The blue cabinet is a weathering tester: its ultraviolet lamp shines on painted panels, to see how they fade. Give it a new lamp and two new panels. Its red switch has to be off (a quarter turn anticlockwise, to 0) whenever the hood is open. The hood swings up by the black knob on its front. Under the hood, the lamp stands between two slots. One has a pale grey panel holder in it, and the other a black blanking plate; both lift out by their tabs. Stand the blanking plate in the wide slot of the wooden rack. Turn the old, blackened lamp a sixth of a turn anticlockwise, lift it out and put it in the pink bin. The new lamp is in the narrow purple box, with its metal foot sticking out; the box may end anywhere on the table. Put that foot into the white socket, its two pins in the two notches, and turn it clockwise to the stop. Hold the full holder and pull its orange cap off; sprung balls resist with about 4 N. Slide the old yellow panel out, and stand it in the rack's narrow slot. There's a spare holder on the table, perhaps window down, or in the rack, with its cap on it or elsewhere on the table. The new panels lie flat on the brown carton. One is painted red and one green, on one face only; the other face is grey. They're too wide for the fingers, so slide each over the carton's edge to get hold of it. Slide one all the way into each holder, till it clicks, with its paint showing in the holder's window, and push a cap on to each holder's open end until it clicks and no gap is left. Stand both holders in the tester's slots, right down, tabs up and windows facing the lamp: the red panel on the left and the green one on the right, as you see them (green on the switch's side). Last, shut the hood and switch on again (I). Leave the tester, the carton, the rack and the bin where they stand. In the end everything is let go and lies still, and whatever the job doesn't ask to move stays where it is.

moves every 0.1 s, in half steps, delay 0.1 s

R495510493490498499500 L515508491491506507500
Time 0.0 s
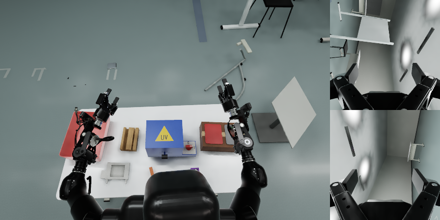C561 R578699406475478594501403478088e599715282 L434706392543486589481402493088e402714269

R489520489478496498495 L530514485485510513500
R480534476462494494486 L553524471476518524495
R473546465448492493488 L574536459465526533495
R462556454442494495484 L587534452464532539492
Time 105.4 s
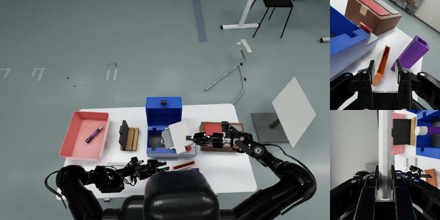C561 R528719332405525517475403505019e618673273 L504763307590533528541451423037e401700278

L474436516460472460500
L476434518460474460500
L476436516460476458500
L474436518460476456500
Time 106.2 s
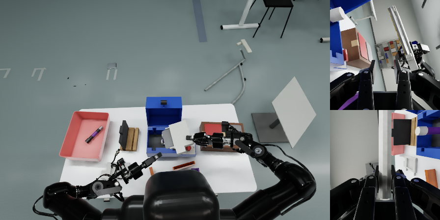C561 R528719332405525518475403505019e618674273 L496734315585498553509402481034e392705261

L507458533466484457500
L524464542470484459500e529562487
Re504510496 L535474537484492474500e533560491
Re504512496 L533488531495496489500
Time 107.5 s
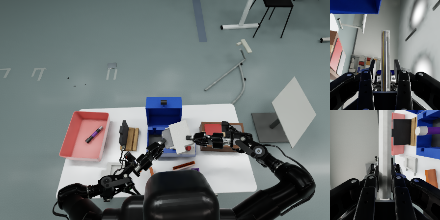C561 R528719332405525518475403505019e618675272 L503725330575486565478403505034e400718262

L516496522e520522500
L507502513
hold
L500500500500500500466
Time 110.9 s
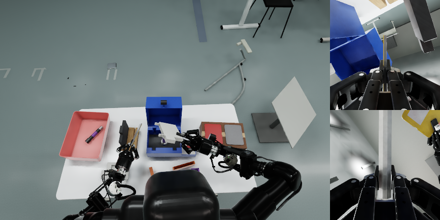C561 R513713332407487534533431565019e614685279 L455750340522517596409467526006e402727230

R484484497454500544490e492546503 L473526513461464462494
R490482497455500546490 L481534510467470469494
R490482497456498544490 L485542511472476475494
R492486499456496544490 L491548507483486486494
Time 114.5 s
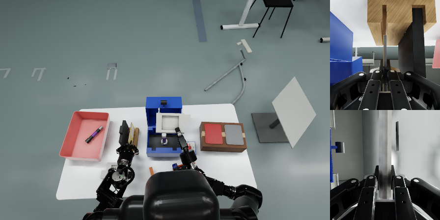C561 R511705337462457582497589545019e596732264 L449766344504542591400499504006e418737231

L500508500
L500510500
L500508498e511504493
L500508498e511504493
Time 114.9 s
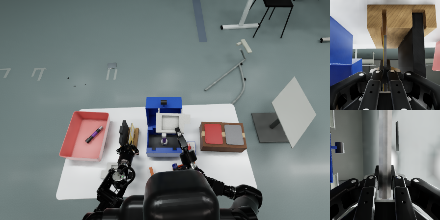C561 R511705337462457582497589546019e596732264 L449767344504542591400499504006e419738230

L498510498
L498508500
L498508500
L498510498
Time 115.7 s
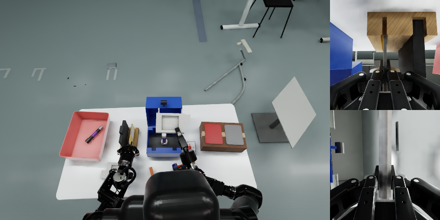C561 R511705337462457582497589546019e596732264 L449770344503542591400499504006e420738230

hold
hold
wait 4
L500512500
L500522500502498500494
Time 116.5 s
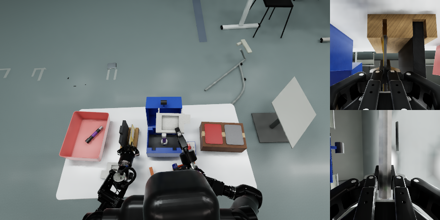C561 R511705337462457582497589546019e596732264 L449771344504542591400499504006e420738229

L500524498
L500522498
L500510500498500500520
L500504500500500500520
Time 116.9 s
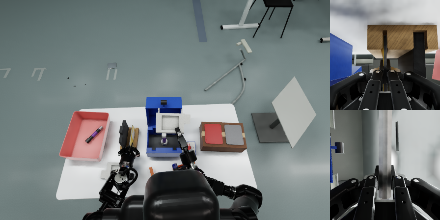C561 R511705337462457582497589546019e596732264 L449775344503541591400499503008e421738229

L500498502500500500515
hold
hold
hold
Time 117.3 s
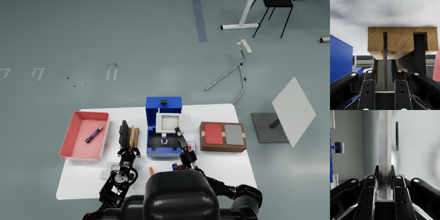C561 R511705337462457582497589546019e596732264 L449776344503542591400499504024e421738229

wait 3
L498492484
L497482466
L507472444503502492500
L520464434504506482500
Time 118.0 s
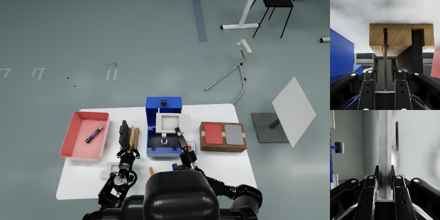C561 R511705337462457582497589546019e596732264 L449772340504540591400501504024e420737225

L549458444508514463505
L572450461511518449505
L575444477511518445508
L573438491511518445506
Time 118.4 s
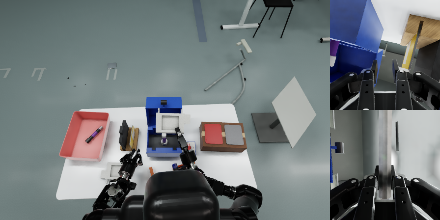C561 R511705337462457582497589546019e596732264 L461761330524530592406530515029e417733215

L570428499511518445508
L568424500511518443506
L564414500511518443507
L562412498509518445500
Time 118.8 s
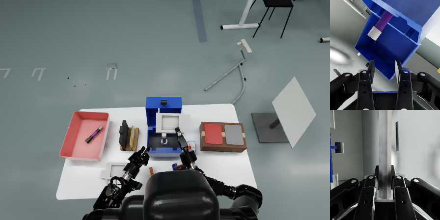C561 R511705337462457582497589546019e596732264 L477745329545507589430564531039e419734215

L559406496509518449500
L559406494507516448500
L559402492505516448500
L559402492505518448500e508514539
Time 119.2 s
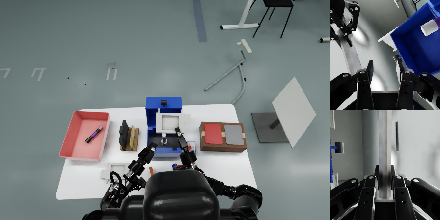C561 R511705337462457582497589546019e596732264 L488725328554483583464584541042e423737219

L556410505504516456500e505516557
L557428515503514466500
L544450524502508480500
L533472529501502492500e500506560
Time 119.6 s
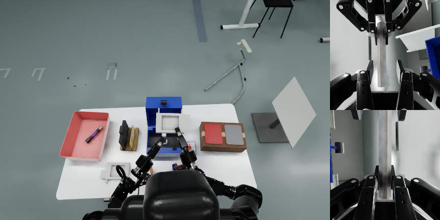C561 R511705337462457582497589546019e596732264 L499709330554465577494589545042e427740228

L518488518e486500543
L510498503
L502504500
hold
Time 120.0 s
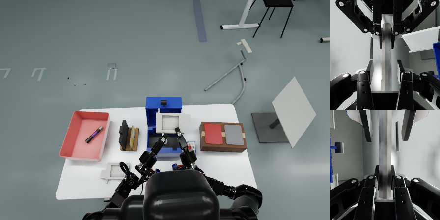C561 R511705337462457582497589546019e596732264 L502706333553464576496589545042e427741235

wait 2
L507500507
L513494515
L518488520e490496545
L522486522500500502500e487494553
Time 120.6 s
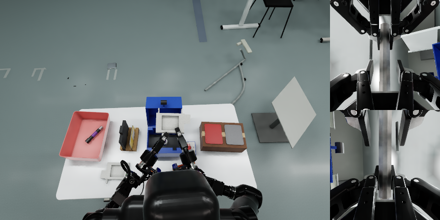C561 R511705337462457582497589546019e596732264 L503705335553464577496589545042e428741237

L522490520
L518488518
L511494511e496496526
L504496502e488494517
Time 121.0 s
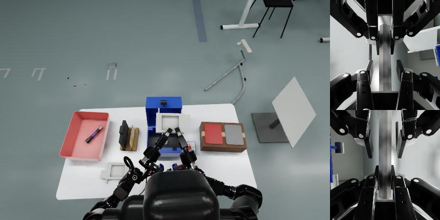C561 R511705337462457582497589546019e596732264 L507703339554465577495589545042e427741245

L502500500500502502460
L500500500500502500460
L500500500500500500471
L500500500500500500481
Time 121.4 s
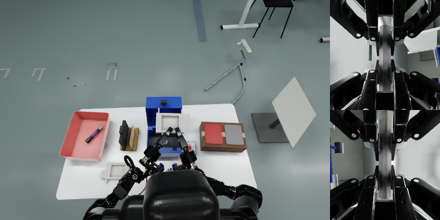C561 R511704337462456582497589546019e596732264 L507703339554465576495589544019e426740247

L500500500500500500481
L500500500500500500481
L498500500
L498498500
L500500500
hold
R502500500500500500520
R502500500500500500520
R502500500500500500516
hold
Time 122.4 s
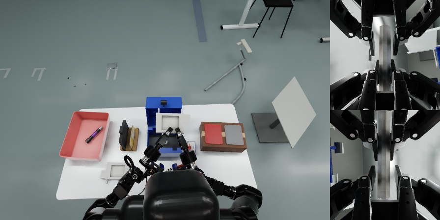C561 R511704337462456582496589546036e596732264 L507704339554465576495590544019e426740247

hold
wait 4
R505510484
R513518469
R522526458505500488500
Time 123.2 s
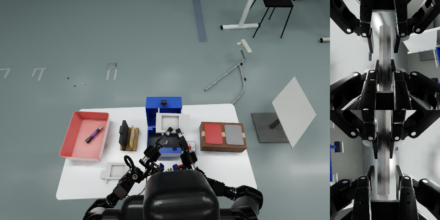C561 R512705335462456582496589546037e597731261 L507703339554465576495589544019e425740247

R531528453510498477500e542490436 Le480490516
R533526469518498460500e555470447 Le476488520
R539520490523500448500
R540512500528500442500 L496500496509500507490
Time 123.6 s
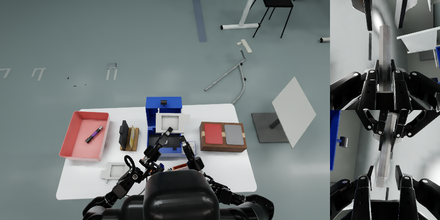C561 R518711327452457576514582555037e606727253 L507703339554465577495590544019e423738249

R538508504530498441500 L493500493517498514490
R539508508530498443500e551430493 L489508493529496529490e460478516
R541510510530500443500e541432490 L485508489539496538490e450472517
R545516514530500443500 L481510488544496542490
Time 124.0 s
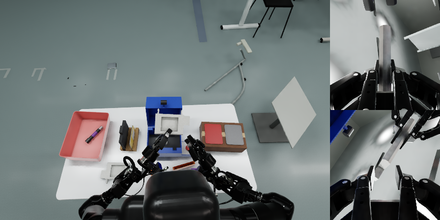C561 R526714327434466567542556571037e618712253 L506703337558460571482579559019e418736251

R544516518530498443500 L479512488546496543490
R544518520531498445500 L479514490546496543490
R544520520533498445500 L479512490546496543490
R546524522532498443500 L479512492546496543490
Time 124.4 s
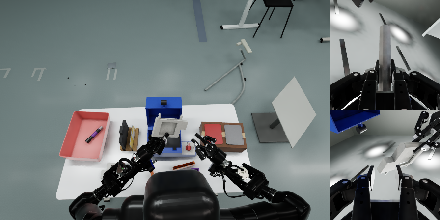C561 R535719331422481559556519580037e623699253 L503705333570458558461546580019e409730253

R548524525531498445500 L477512492546498541490
R552524527531498445500 L475510492546498541490
R552524527531496445500 L474508496546496541490
R552524529531494445500 L474508496548496541490
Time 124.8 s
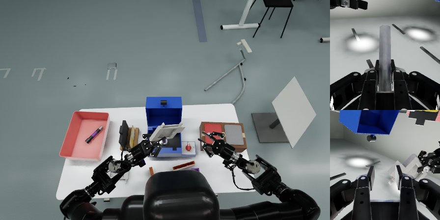C561 R546725335416502555553477582037e625690253 L500707329581463544453503588019e402724255

R553526529531494445500 L472508495548498541490
R555524531531494445500 L472510495548498541490
R555524531531494447500 L472508497548498541490
R555522533531492447500 L470508497549500539490
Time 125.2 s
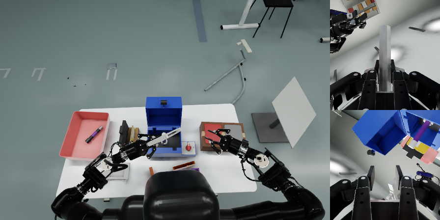C561 R557731341419524553531441575037e625685253 L496711326591475533459458581019e396717255

R555522533529490447500 L470504497549502539490
R557520538529490445500 L468508501549502539490
R557522538527490444500 L468504501549502539490
R557518539527490446500 L468506501549502539490
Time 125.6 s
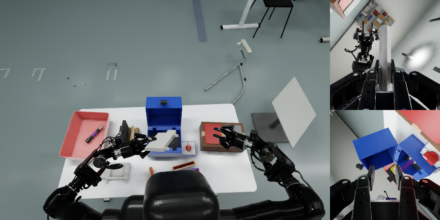C561 R570737348429545554496421561037e625684255 L491714324597493525479423560019e392711255

R555520539527488446500 L470502499549504539490
R551520539525488446500 L470504501547506537490
R550518541525488446500e494496520 L470502503545506534490
R548516543523486446500 L476498504532504525490
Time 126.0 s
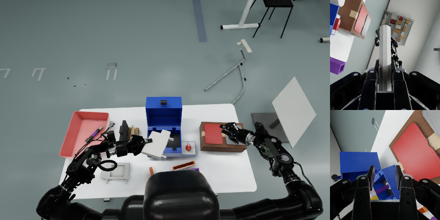C561 R583741356447561558457421544037e625684257 L485718324597514522507405529019e389706254

R550522541521486446500 L482494502523504516490
R546522541521486446500 L490494501513502507490
R547524539521486446500 L496494502
R542522540519486444500 L500496502
